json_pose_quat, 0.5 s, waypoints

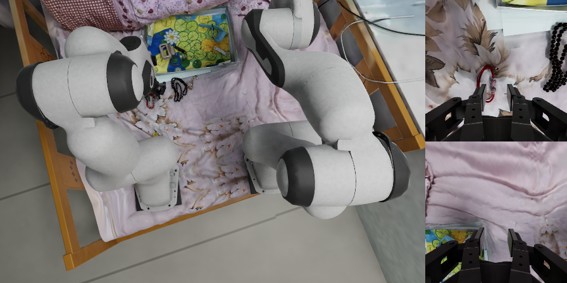R 340 -249 274, 0 0 -100, -100 4 0, 34. L 294 194 48, -21 0 -98, -4 -100 1, 30. Camera -102 9 1214, 15 -2 -99, -14 -99 0
{"right": {"position": [0.340, -0.249, 0.274], "rotation": [0.000, -0.692, 0.721, 0.001], "gripper": 0.034}, "left": {"position": [0.294, 0.194, 0.048], "rotation": [0.001, 0.994, -0.019, -0.104], "gripper": 0.030}}

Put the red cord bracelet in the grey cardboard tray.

{"right": {"rotation": [0.000, -0.693, 0.721, 0.001]}, "left": {"position": [0.285, 0.200, 0.050], "rotation": [0.001, 0.996, 0.000, -0.090]}}
